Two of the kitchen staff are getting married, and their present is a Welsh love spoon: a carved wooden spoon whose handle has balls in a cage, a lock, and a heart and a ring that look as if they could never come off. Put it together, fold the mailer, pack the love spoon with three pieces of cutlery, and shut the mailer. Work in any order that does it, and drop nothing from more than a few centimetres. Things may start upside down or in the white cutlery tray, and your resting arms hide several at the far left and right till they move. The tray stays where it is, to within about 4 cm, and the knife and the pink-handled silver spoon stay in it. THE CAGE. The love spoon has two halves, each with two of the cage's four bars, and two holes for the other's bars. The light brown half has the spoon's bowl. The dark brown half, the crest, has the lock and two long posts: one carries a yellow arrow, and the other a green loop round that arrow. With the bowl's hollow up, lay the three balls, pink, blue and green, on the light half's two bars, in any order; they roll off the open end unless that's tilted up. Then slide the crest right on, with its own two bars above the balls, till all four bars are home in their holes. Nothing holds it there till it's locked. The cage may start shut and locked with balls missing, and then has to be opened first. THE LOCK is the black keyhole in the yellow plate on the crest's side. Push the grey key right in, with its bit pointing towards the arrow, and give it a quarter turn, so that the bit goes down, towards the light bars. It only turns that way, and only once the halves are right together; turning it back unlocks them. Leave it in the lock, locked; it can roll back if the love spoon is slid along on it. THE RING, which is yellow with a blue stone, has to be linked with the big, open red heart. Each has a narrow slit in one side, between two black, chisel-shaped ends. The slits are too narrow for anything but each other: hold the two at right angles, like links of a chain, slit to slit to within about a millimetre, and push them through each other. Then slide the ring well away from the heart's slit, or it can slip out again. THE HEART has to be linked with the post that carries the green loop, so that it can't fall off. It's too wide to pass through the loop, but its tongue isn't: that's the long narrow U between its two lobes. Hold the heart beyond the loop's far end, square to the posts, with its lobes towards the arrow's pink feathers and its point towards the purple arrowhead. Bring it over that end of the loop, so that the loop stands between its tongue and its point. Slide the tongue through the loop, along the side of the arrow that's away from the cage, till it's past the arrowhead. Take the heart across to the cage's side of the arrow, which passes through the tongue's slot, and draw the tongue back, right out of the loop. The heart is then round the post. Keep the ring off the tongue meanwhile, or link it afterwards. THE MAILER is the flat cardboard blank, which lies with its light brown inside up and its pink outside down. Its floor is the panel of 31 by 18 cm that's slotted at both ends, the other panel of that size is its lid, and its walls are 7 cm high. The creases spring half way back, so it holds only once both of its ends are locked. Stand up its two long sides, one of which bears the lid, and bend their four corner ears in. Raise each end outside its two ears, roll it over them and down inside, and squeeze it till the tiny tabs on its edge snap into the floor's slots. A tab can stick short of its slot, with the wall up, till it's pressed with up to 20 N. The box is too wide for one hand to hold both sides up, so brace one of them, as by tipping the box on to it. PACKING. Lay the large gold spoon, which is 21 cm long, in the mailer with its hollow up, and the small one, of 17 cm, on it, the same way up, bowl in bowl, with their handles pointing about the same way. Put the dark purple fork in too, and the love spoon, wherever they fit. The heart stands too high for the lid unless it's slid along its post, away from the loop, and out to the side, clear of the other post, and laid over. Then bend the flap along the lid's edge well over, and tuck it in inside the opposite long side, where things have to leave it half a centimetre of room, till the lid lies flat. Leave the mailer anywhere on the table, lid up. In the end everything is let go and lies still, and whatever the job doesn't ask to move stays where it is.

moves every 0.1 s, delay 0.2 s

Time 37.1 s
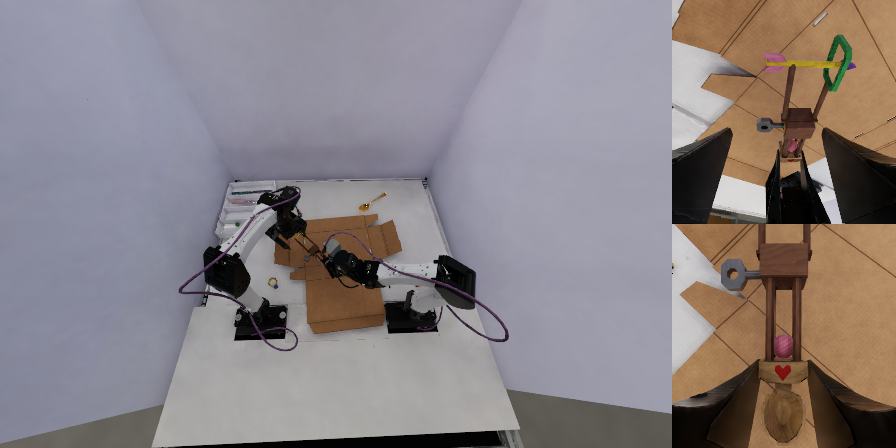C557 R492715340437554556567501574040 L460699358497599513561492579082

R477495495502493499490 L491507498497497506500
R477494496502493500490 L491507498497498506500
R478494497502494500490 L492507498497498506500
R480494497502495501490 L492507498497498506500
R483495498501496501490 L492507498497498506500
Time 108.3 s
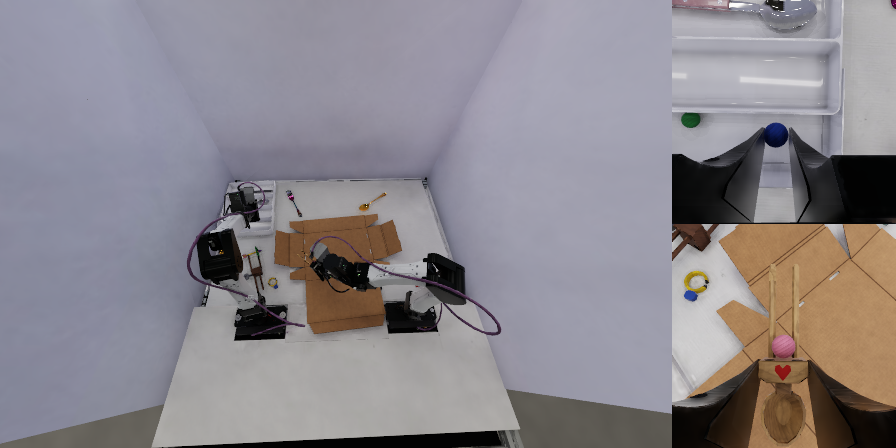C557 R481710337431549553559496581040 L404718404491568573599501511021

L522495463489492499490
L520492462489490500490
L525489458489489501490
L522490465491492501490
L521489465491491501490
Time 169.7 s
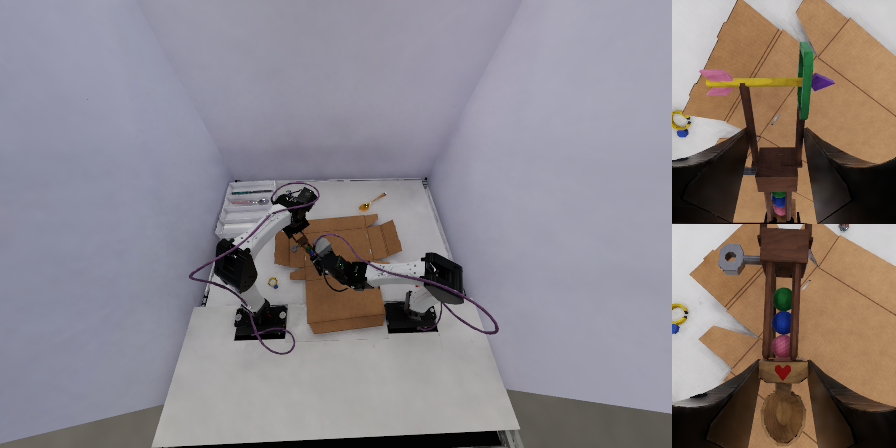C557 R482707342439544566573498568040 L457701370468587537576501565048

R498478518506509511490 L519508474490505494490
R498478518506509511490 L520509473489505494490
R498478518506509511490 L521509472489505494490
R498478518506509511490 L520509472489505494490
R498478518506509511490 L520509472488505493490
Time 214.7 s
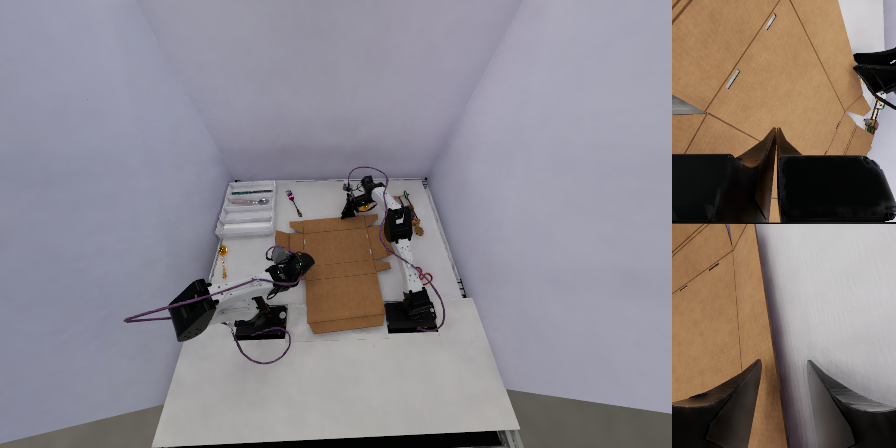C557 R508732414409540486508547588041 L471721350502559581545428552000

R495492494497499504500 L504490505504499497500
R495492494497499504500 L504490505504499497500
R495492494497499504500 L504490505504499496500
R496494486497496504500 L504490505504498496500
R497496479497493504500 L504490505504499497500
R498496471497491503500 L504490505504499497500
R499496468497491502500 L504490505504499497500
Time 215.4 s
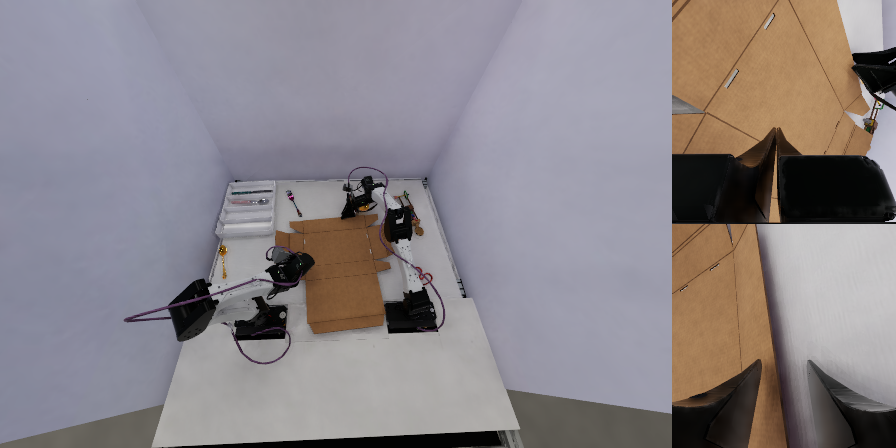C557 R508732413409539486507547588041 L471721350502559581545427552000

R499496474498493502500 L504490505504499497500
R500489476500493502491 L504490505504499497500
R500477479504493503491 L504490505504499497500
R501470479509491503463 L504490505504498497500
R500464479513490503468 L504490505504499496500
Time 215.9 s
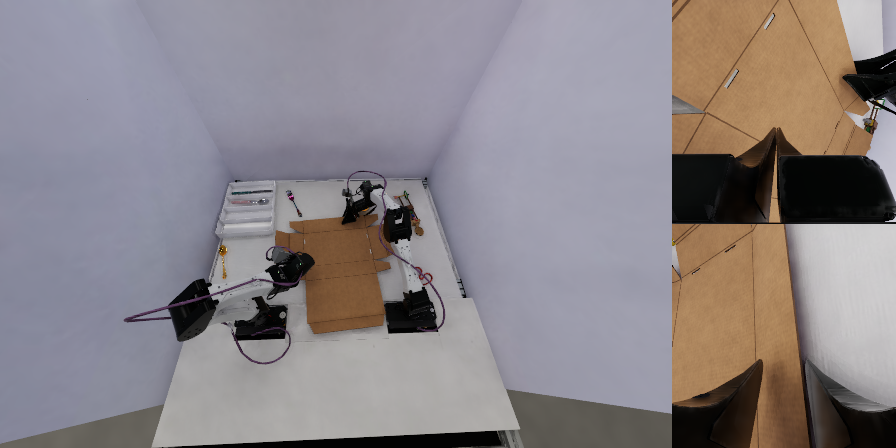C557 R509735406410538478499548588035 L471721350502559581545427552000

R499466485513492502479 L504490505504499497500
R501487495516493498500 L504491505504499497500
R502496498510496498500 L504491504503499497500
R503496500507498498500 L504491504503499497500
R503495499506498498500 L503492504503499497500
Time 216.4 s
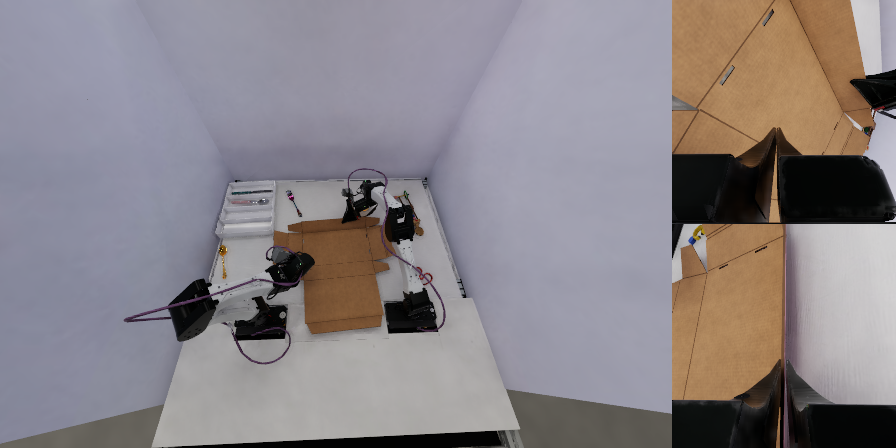C557 R508727400411536473490543590003 L471720350502558581545427551000

R503495500505498498499 L503492504503499497500
R502494500505498498499 L504492504503499497500
R502494500505499498499 L504492504503499497500
R502494500505499498499 L504492504503499497500
R502494500505499498499 L503492504503499497500
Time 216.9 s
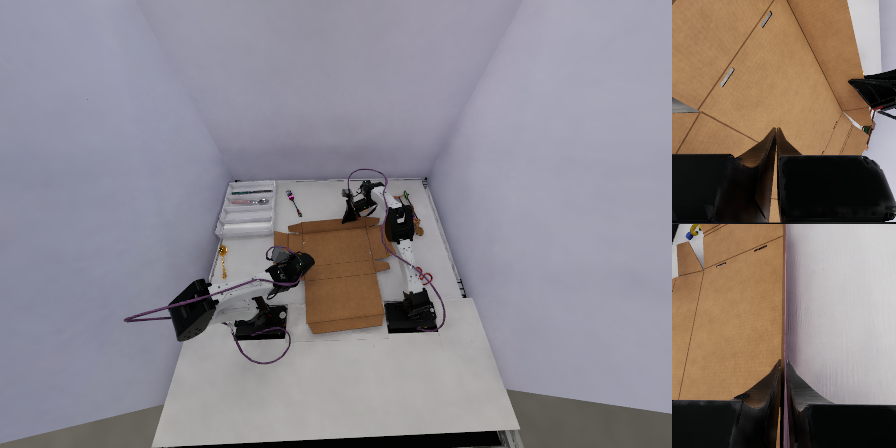C557 R509727400411536473490541591003 L471720350502558581545427551000

R502493499504499498499 L503492504503499497500
R502493499504499498499 L503492504503499498500
R502493499504499498499 L503493503503499498500
R502493499504499498499 L503493503503499498500
R502493499504499498499 L503493503502499498500
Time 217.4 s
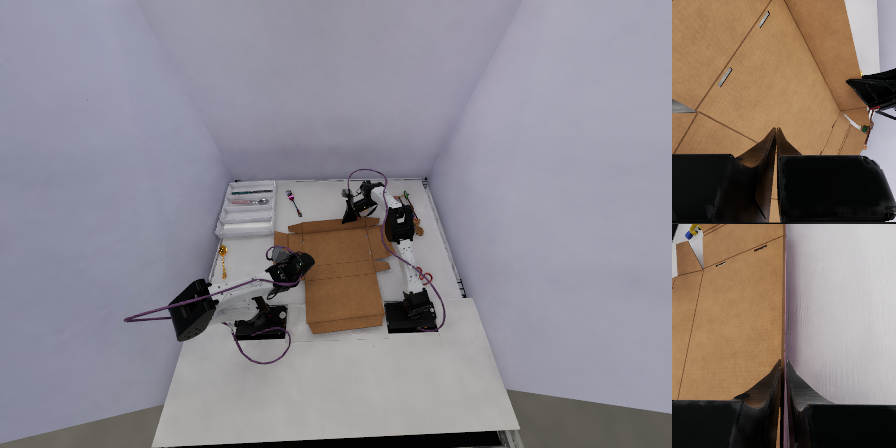C557 R509727400411536473490541591003 L471720351502558582544426551000

R502493500504499498499 L503494503502499498500
R502492500504499498499 L503494503502499498500
R502492500504499498499 L503494503502499498500
R502493500504499498499 L503494503
R502493500504499498499 L503494503
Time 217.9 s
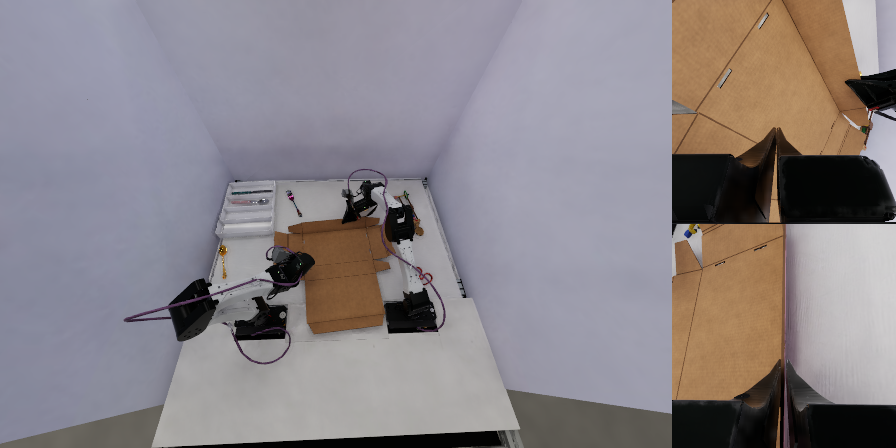C557 R509728400411537473489540591003 L471720351502557582544426551000

R502493500503499498499 L503494503
R502493500503500498499 L503494502
R502493500503500498499 L503495502
R502494500 L503495501
R501493500 L503496501
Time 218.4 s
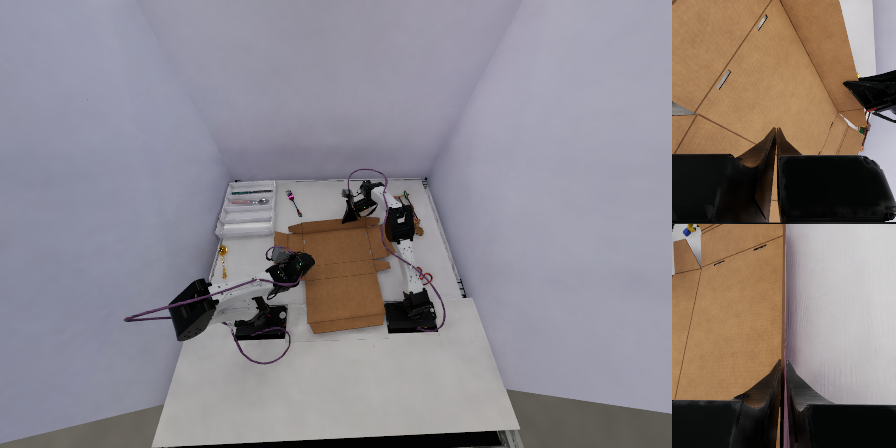C557 R509727400411537474489539592003 L471719351502557582543425550000

R501494500 L503496501
R501494500 L502496502
R501494500 L502496502
R501494500 L502496502
R501482506509500500499 L502496501
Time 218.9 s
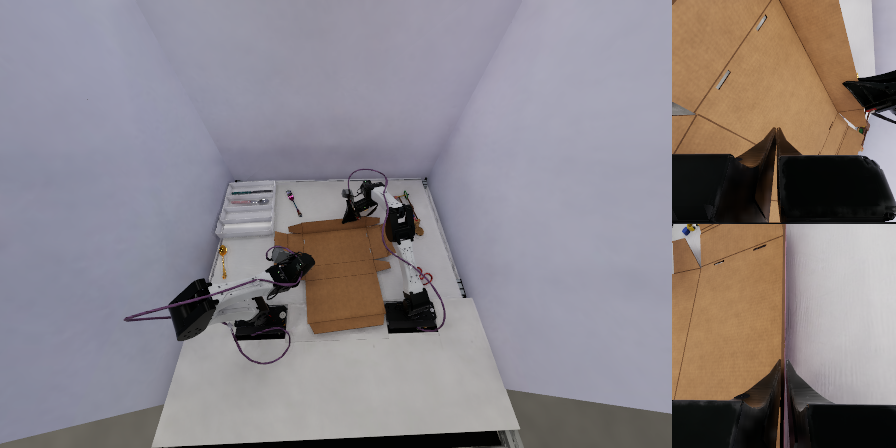C557 R509727400411537474489538592003 L472719351502556583543425550000

R500471513517500502499 L502496502
R500462515524500503499 L502497502
R498457517529501504499 L502497502
R497459514531501504499 L502498503
R496463513532502504499 L501499504
R494467514532502504499 L501500504
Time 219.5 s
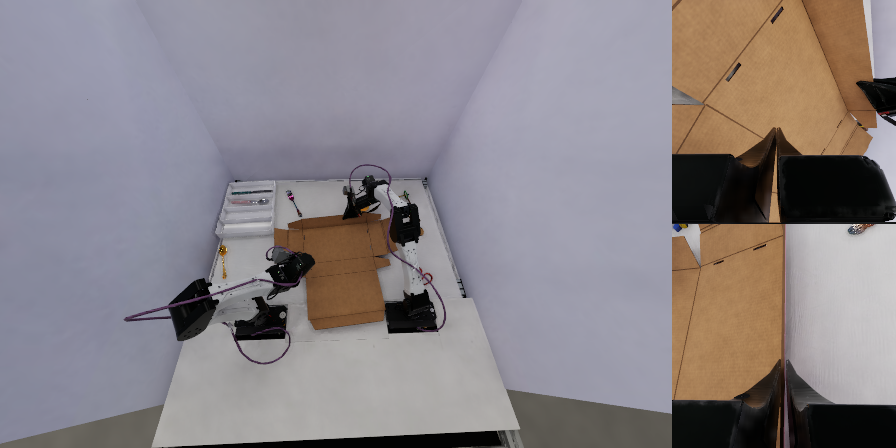C557 R509719401410540481489522597003 L472719351502556583543425550000

R494468515532503503499 L502500503501500499500
R493469516533503503499 L501502504
R494470516533504503499 L500504505
R495472512534503503499 L498506506502499501500
R495475510534503503499 L497509508
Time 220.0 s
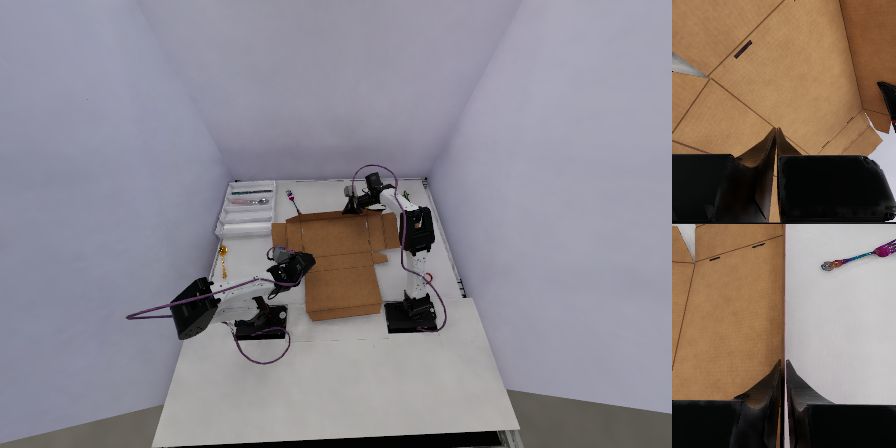C557 R508708401409541495489489599003 L473719352503555583542424549000

R495477507534503503499 L496511509502499502500
R494477507535503503499 L494513509502498502500
R494476506536503503499 L495512509503498502500
R494474507537503503499 L495512509503498502500
R495473507537503504499 L495511510503498502500
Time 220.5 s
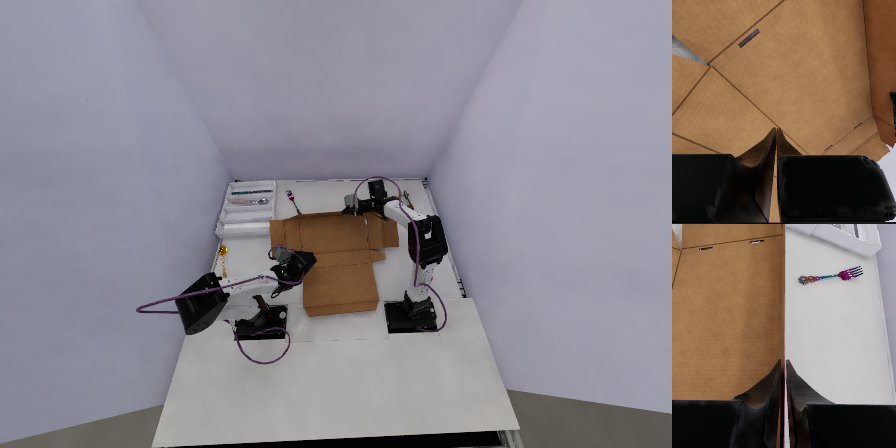C557 R507703397408538508491458591003 L473721355502553584540422548000

R496472507538504504499 L494510511503498501500
R496472506538504504499 L495510512504498501500
R496471504538504503499 L495510513504498501500
R497472501539503503499 L495509518505497502500
R498473497539503504499 L495508523507496502500
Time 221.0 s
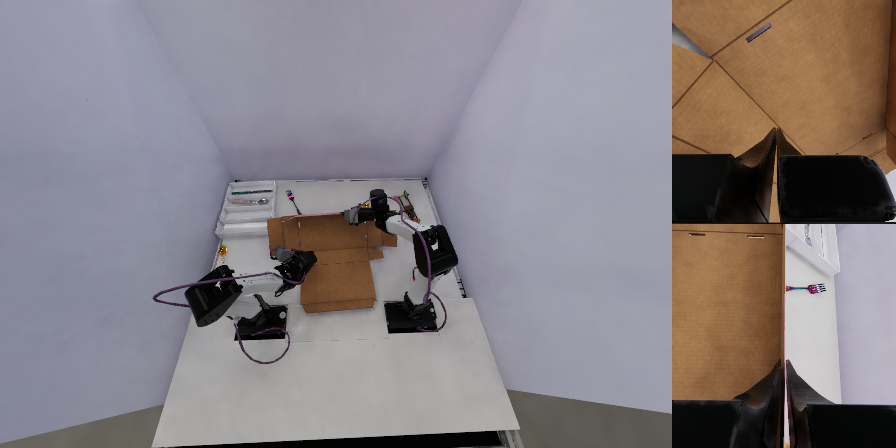C557 R506700393407530520493431572003 L473725359499551586539421547000

R500476494539503504499 L495506527508495502500
R501476492539504504499 L496504530510495501500
R500475492536503504499 L497499533510495500500
R500475493533503504499 L499495535511495499500
R500476498526503503499 L501490536510497499500
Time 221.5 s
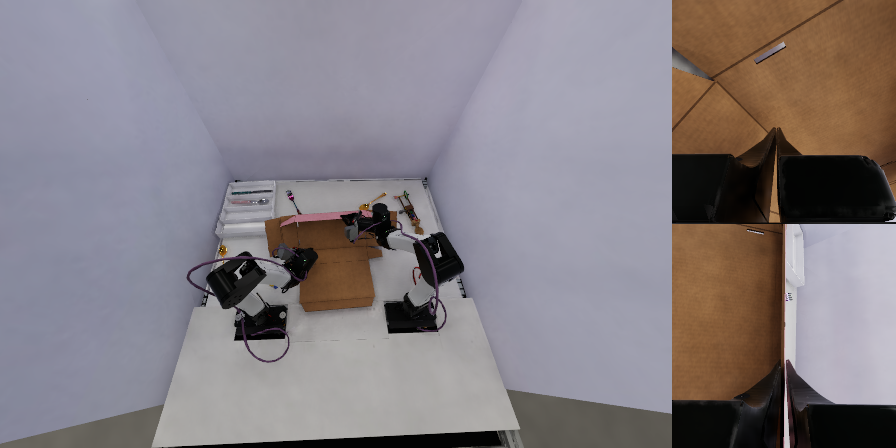C557 R506698386406519529495410544003 L471731366492547588539420546000

R501478501521503503499 L504485536509499498500
R500480501516502503499 L504485535507500499500
R500485499512501503499 L504488533506501499500
R499489498510501502499 L505491532505502499500
R499492497508500502499 L506493531504502499500
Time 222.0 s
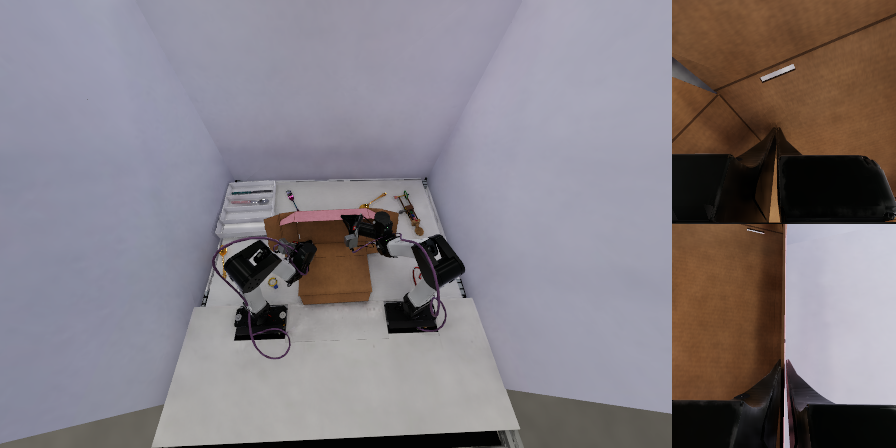C557 R506694384407511534497403523003 L469731377487539591536417541000

R498493496508500502499 L506493531504503500500
R498495495507500501499 L506492531504503500500
R498496494507499501499 L505493531504503500500
R498497494506499501499 L505493531504503499500
R498498494506499501499 L505492531504503499500
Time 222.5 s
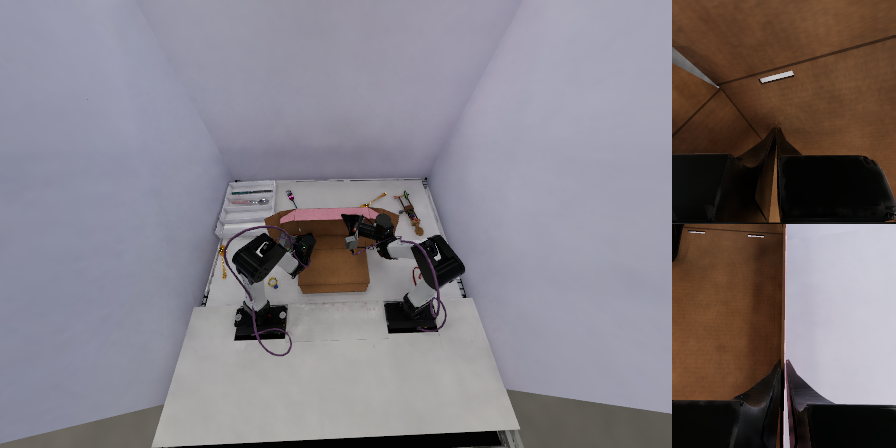C557 R507693384407507536499401515003 L469731387485536592536415539000

R498499493505499501499 L505493531504503499500
R497501494504499501499 L504492523503503500500
R497503495 L505493516503503500500
R497505497 L504493509502504500500
R497506498 L505493508502504499500
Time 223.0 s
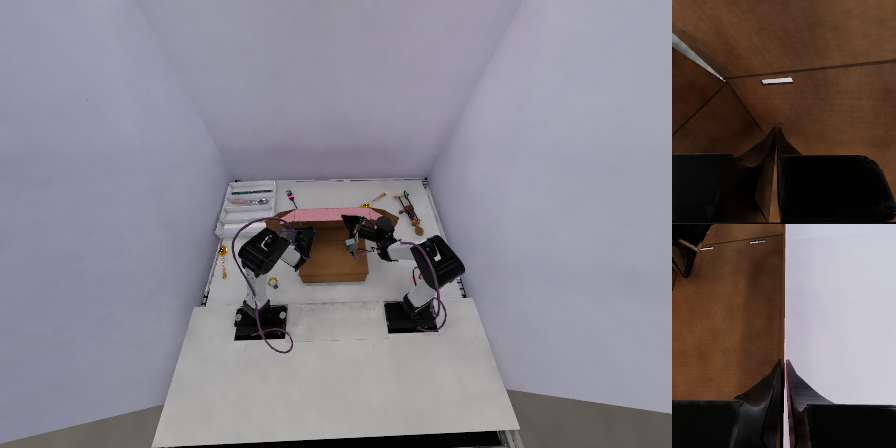C557 R507692382407505537499401510003 L469731395484534593536414537000

R497508498499499501499 L505493507502503499500
R497510499 L504493507502503499500
R497511499 L504494507502503499500
R497513499 L504494507502503499500
R497513499 L505493498500504499500
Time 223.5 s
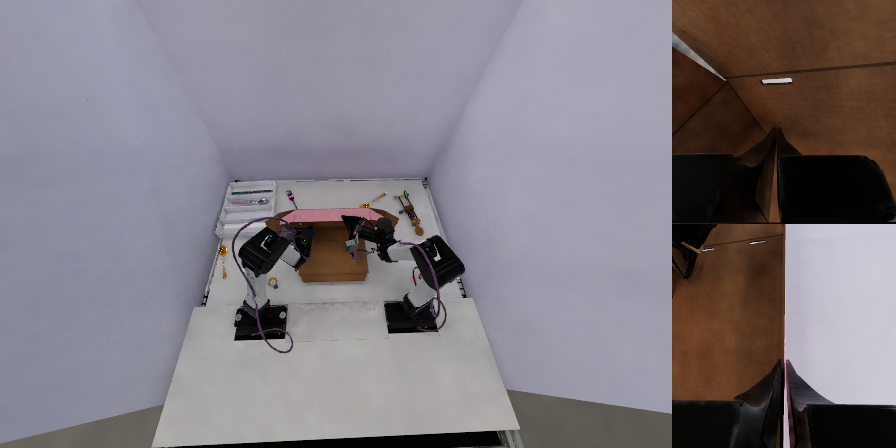C557 R507692382407504537499400509003 L469731396485534593536414537000

R497513499 L505493490499504499500
R497512499497499500499 L505493484498504499500
R497512499497499500499 L504493481498504499500
R497512499496499500499 L503495480497504500500
R497512499497499500499 L502497483497503500500
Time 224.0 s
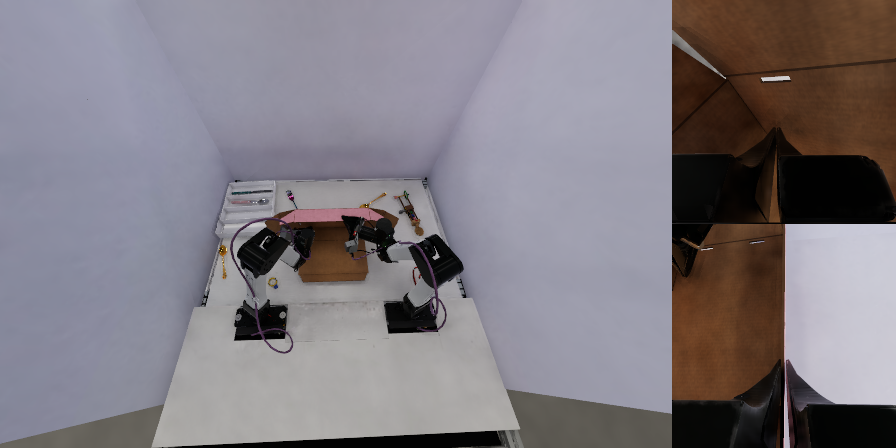C557 R507692382407503537500400507003 L469730394485534593536414537000

R497512499496499500499 L500499484497503500500
R497512499496499500499 L500499485497502500500
R497512499496499500499 L499500485497502500500
R497512499496499500499 L500499485497502500500
R497512499496499500499 L499499488
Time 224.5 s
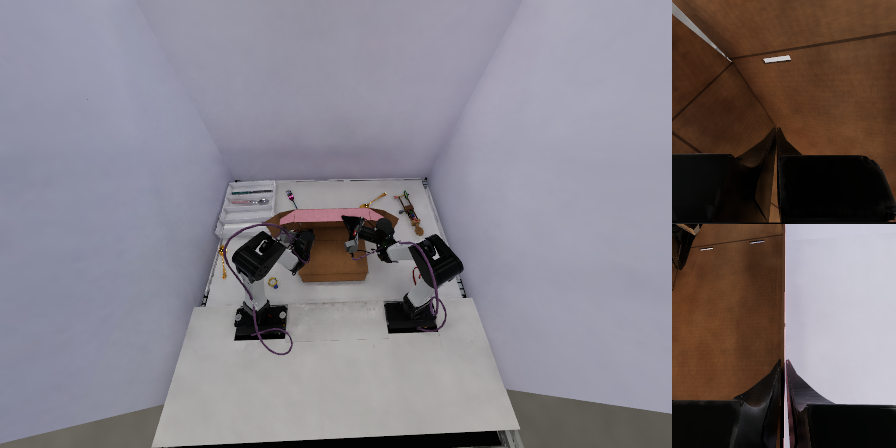C557 R507692382407503537500400507003 L470729390488535593537415537000

R498512500496499500499 L499499491
R499510499497499500499 L499499494
R499508499497499500499 L499500494
R499506499497499500499 L499500494
R499506499497499500499 L499499494
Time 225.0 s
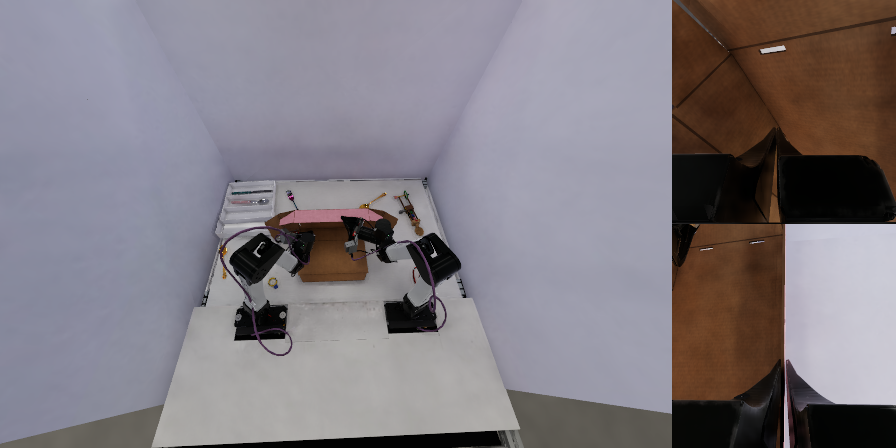C557 R506694382407503537500400507003 L470729388488536592537415538000

R499506499497499500499 L499499494
R500506499497499500499 L499499495
R500506499497499500499 L499499495
R500505498497499500499 L499499495
R499505498497499500499 L499499495
R500505498497499500499 L499499495
R500505499497499500499 L499499495
R500505498497499500499 L500500496
R500505499497499500499 L501501498
R500506499497499500499 L502502498
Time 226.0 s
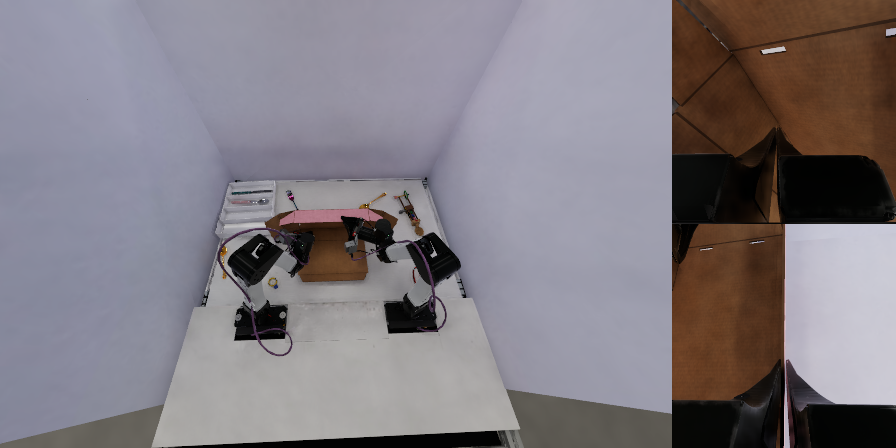C557 R506694382407503537500400507003 L470728387488537592537415538000

R500505498497499500499 L502502499
R500505498497499500499 L502501499
R500505499497499500499
R500505499497499500499
R500505499497499500499
R500505498497499500499
R499506498497499500499
R500505499497499500499
R500505499497499500499
R500505498497499500499
R500505498497499500499
R500505498497499500499
R500505499497499500499
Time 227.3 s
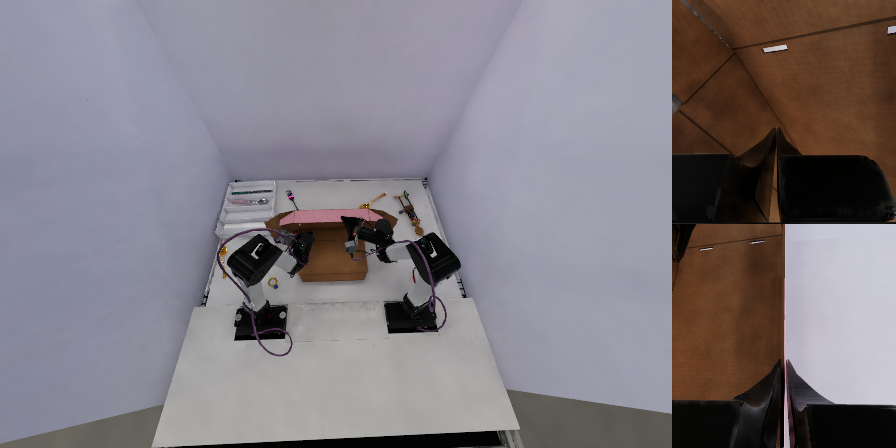C557 R506694382407503537500400507003 L470729386489537592537416539000

R500505499497499500499 L501499485499501500500
R499505499497499500499 L501498470497502499500
R499505498497499500499 L501497457495503499500
R500505499497499500499 L499497468496501500500
R500505499497499500499 L492497470495500503500
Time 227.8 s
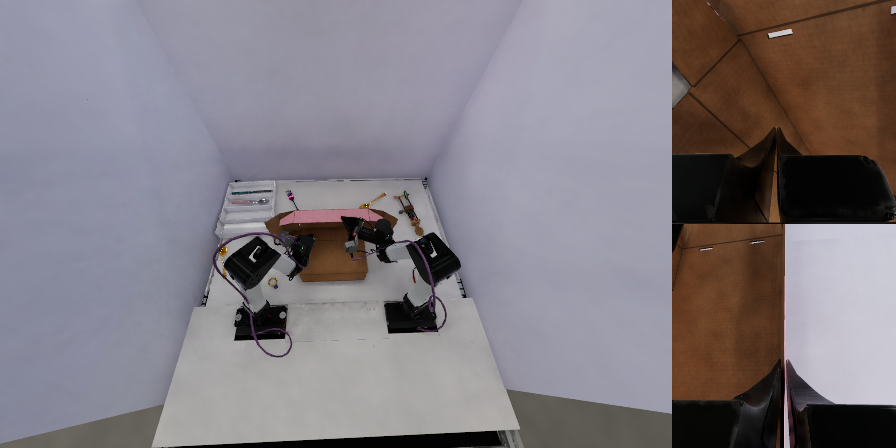C557 R506694382407503537500400507003 L471728381493539592538416539000

R500505498497499500499 L487499468494501506500
R499505498497499500499 L484499463493502508500
R500505499497499500499 L478488474496505513500
R500505499497499500499 L469483488497507518500
R500505499497499500499 L470490495497506519500
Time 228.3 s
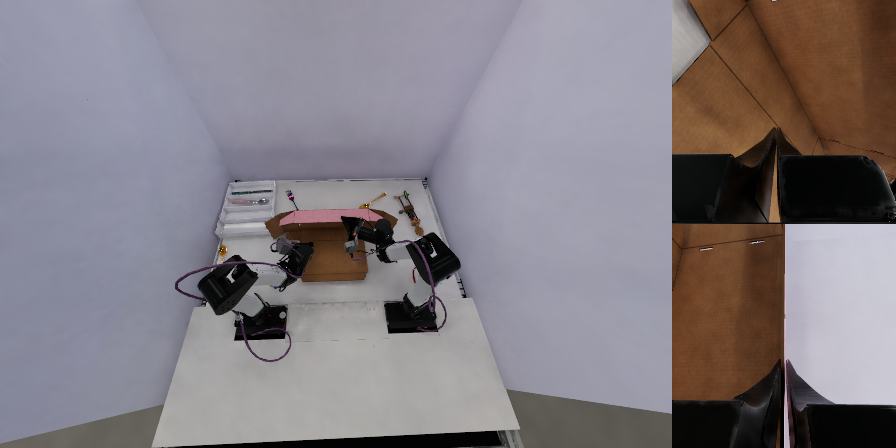C557 R506694382407503537500400507003 L472722368500542591539416539000

R499505499497499500499 L468490498497509523500
R499505499497499500499 L470492497495513526500
R500505499497499500499 L475494499496512523500
R500504499497499500499 L475484501497513523500
R500504499497499500499 L479478502498516523500
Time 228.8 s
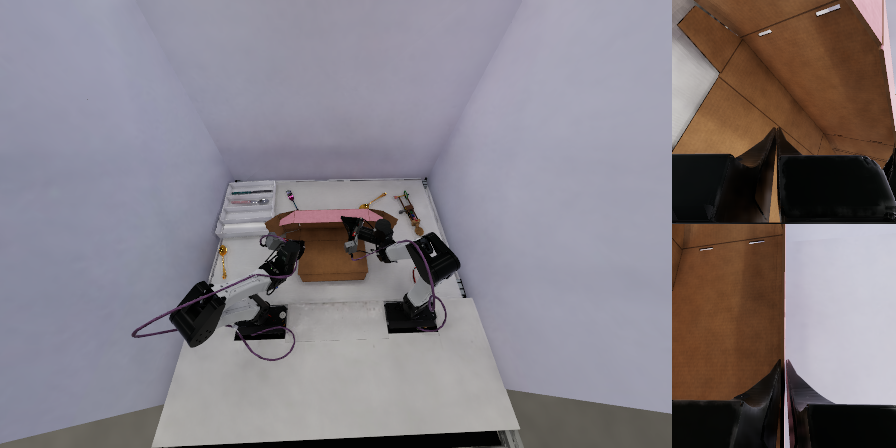C557 R506694382407503537500400507003 L462712366500541591554423534000

R500504499497499500499 L483478504498514520500
R500504499497499500499 L481470505500515520500
R500504498497499500499 L481471503499517522500
R500504499497499500499 L483477503499514519500
R500504499 L481470503500515519500
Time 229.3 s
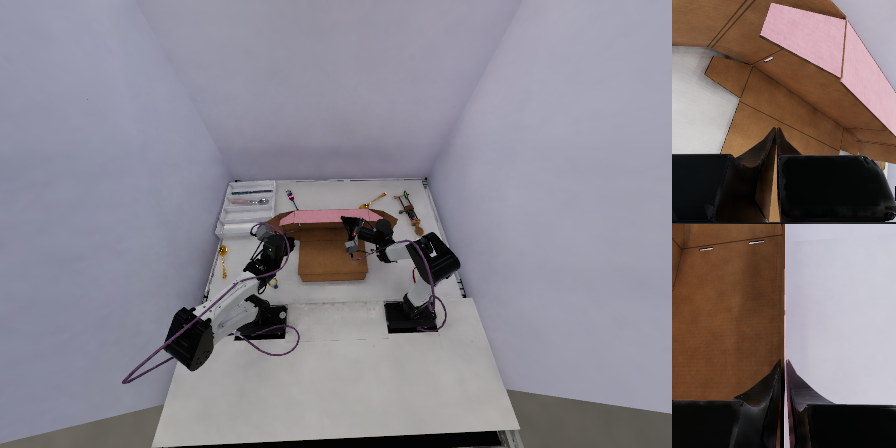C557 R506694382407503536500400508003 L453705366504543590573437527000

R500504499 L482469503500518520500
R500504499 L483473504500515518500
R500504499 L482469504501515518500
R500504499 L487473502501516517500
R500504499 L486472503501516517500
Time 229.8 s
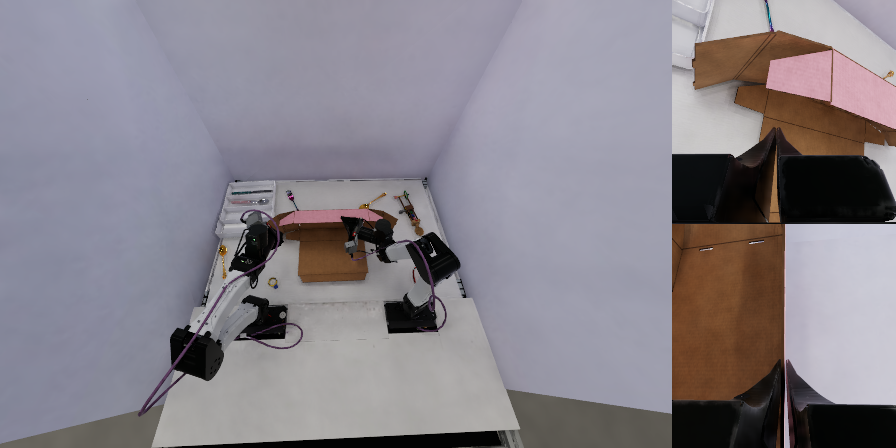C557 R506694382407503536500400508003 L444695367506544590586452518000

R500504499 L488476505502512513500
R500504499 L492480504501511511500
R500504499 L494483504500511510500
R500504499 L491482505501509509500
R500504500 L491481507502508508500
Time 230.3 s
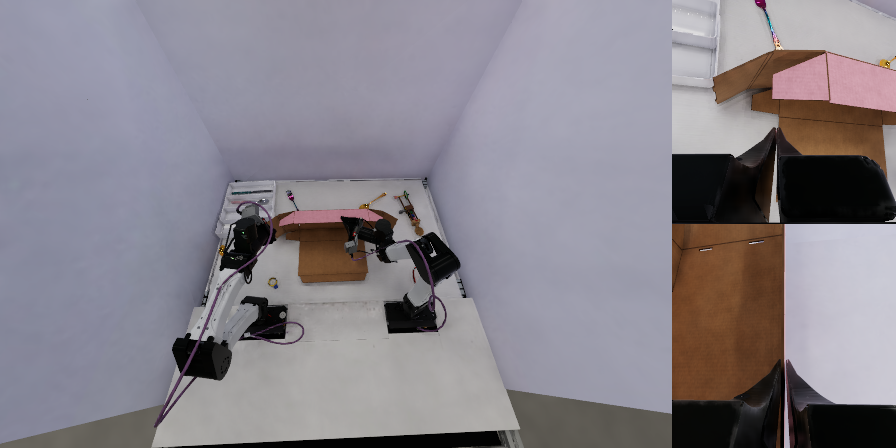C557 R506694382407503536500400508003 L439688366511546588594465506000

R500504500 L493483506502507508500
R500504500 L495484507502507507500
R500504500 L494483507502506507500
R500504500 L493482507503505506500
R500504500 L494484507503505505500
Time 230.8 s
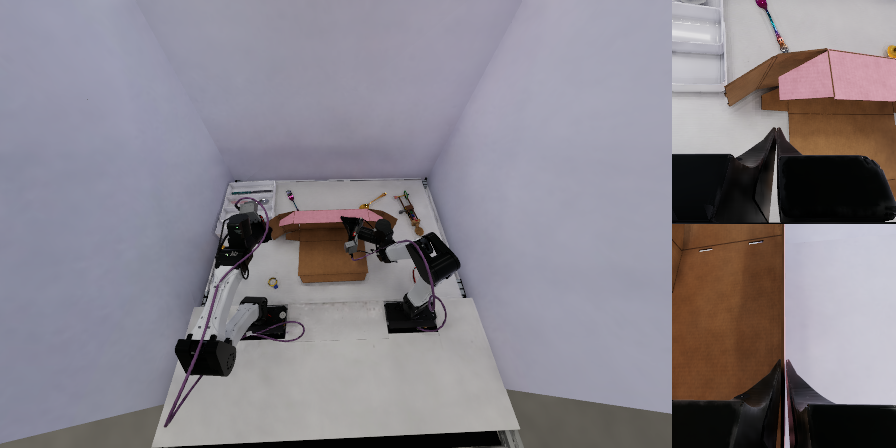C557 R506694382407503536500400508003 L436685366514548587596472500000

R500504500 L496487507503504504500
R500504500 L498488507502503503500
R500504500 L498489508502502502500
R500504500 L498488509503502502500
R500504500 L498488509503502501500
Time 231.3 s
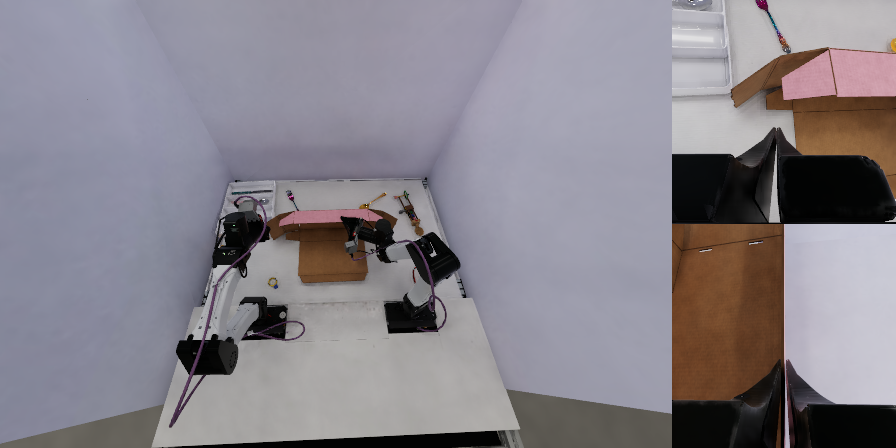C557 R506694382407503536500400508003 L435684366515549586597476497000

R500503500 L498488508503501501500
R500503500 L498488508503501501500
R500502500 L498488508503501501500
R500502500 L498488509503501501500
R500502500 L498488509503501501500
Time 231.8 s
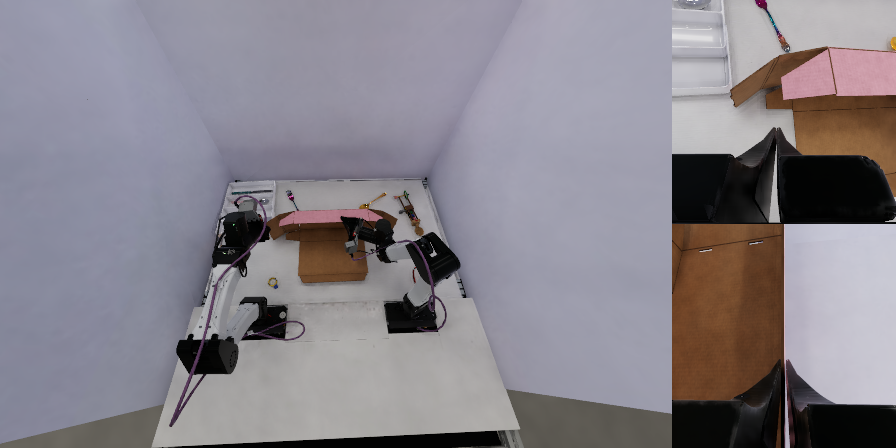C557 R506694382407503536500400508003 L435684365516549586597476496000

R500502500 L498488509503501501500
R500502500 L498487509503501501500
R500502500 L498487509504501501500
R500502500 L498488507504501501500
R500502500 L498492506503500501500
R500502500 L498492506503500501500
R500502500 L498492506503500501500
R500502500 L498492506503500501500
L498492506503500501500
R500502500 L498492506503500501500
L498493505
L499494504
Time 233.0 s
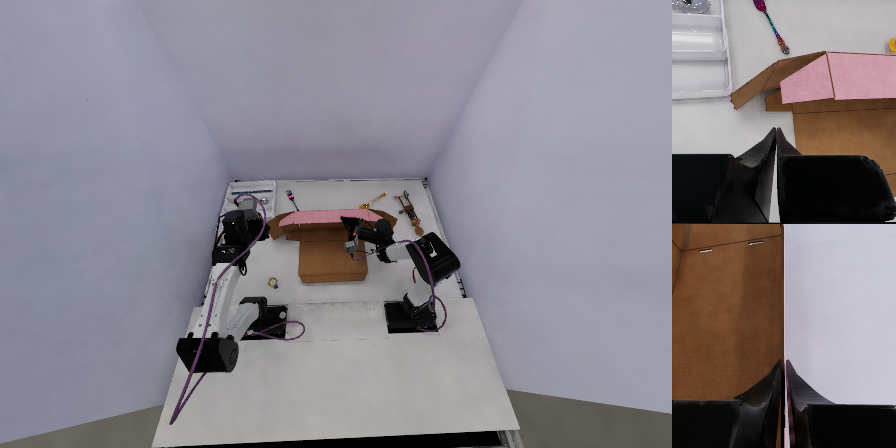C557 R506694381407503535500400509003 L435682366516549586597476495000

L499495503
L500496502
L500496502
L500497502
L500497502
R500502504 L500497502
R500502507 L500497502
R500502510 L500497502
R499503511 L500497502
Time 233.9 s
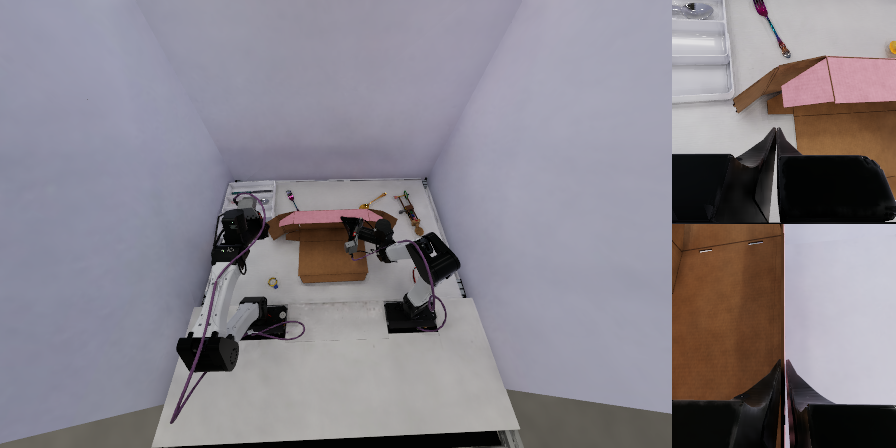C557 R506694382407503535500400509003 L434681367516548586597477495000

R499503510 L500498501
R499502510500500499499
R499502508
R499502506
R499502503
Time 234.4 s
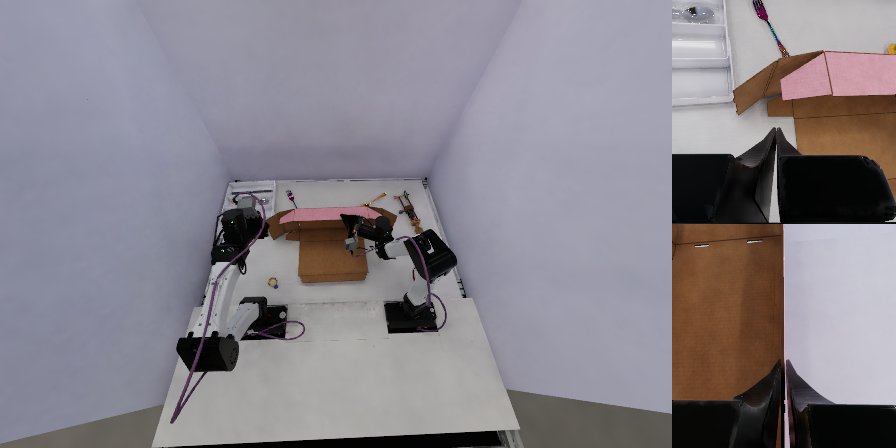C557 R506694385406502535501400508003 L434681368515547587597477495000

R499502502
R500502502
R500502502
R500502503
R500502502
R500502502
R500502502 L505506512504494497500
R499502501 L511511523508488493500
R499502501 L515517534512483490500
R500502501 L515525538512479487500
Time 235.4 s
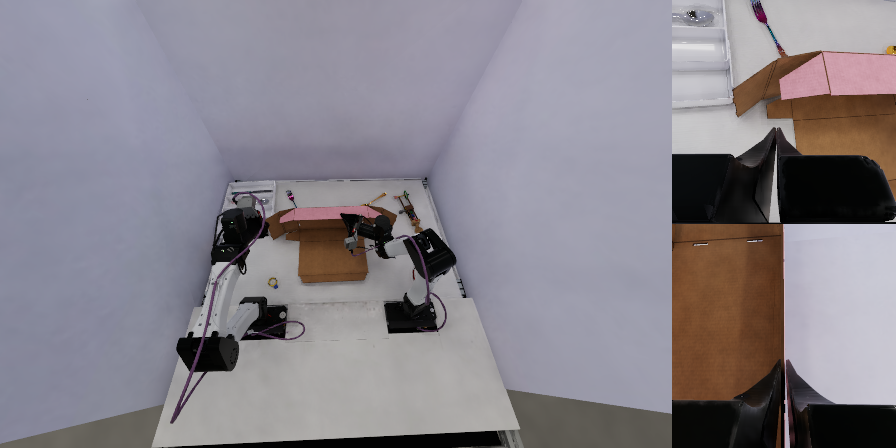C557 R506694386406502535501400508003 L435680369515544589597477495000

R500502501500500500499 L510525539513476486500
R500501500 L507526538514475486500
L507531526511480489500
L507531515510485491500
L504522507508490494500
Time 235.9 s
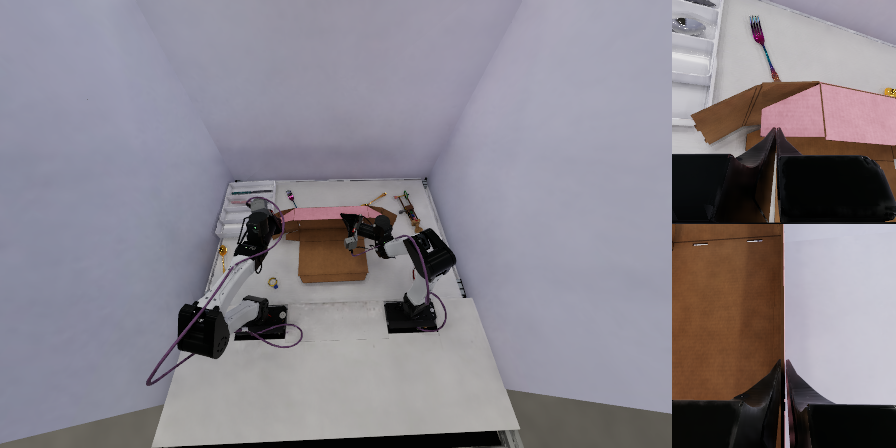C557 R506694386406502535501400508003 L443691381504534594594467508000

L512524503506493495500
L521526501503495496500
L522526498501496497500
L501531492500496498500
L478531487500495498500
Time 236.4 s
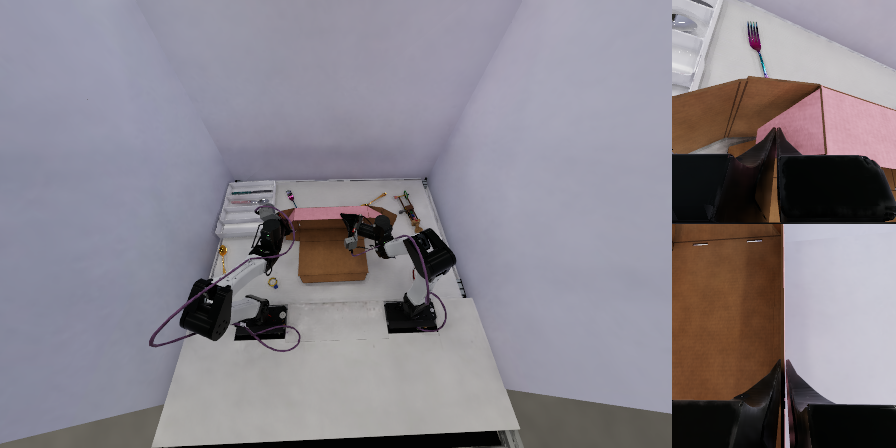C557 R506694386406502535501400508003 L449700385498526596592462512000

L474529487499496499500
L474532489499497499500
L480532492
L484532492
L483540492
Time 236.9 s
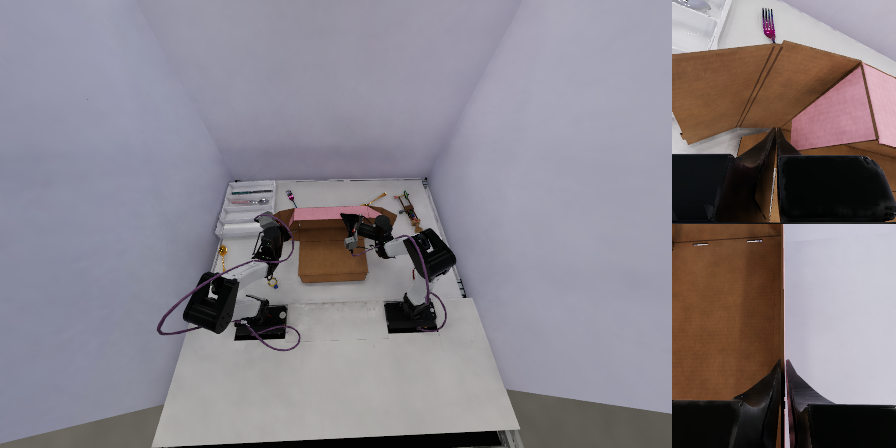C557 R506694386406502535501400508003 L443709383494526596591461516000

L485536494
L488530495
L489533496
L493530501504502500500
L494526501504502500500
